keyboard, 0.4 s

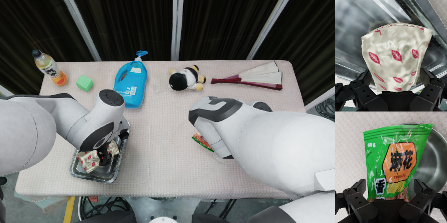R 186 818 237, -18 97 15, 79 23 -56, 85. L -265 817 145, -36 88 -31, 55 -7 -83, 85. Camera 849, 1 93 36, 100 -1 0

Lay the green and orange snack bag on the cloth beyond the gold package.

-
